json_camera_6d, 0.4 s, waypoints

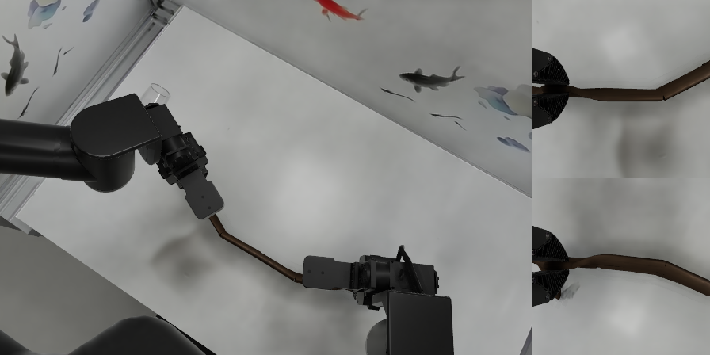R 181 207 807, 0 28 96, 11 -96 27, 9. L -150 2 856, 0 27 96, -84 52 -14, 9. Camera 963, 0 -27 -96
{"right": {"position": [0.181, 0.207, 0.807], "rotation": [-0.994, -0.102, 0.028, 0.106, -0.956, 0.274], "gripper": 0.009}, "left": {"position": [-0.150, 0.002, 0.856], "rotation": [0.536, 0.812, -0.230, -0.844, 0.517, -0.142], "gripper": 0.009}}

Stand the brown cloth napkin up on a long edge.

{"right": {"position": [0.187, 0.188, 0.811], "rotation": [-1.000, -0.004, 0.003, 0.004, -0.962, 0.273], "gripper": 0.000}, "left": {"position": [-0.135, -0.007, 0.860], "rotation": [0.449, 0.859, -0.246, -0.894, 0.431, -0.124], "gripper": 0.000}}
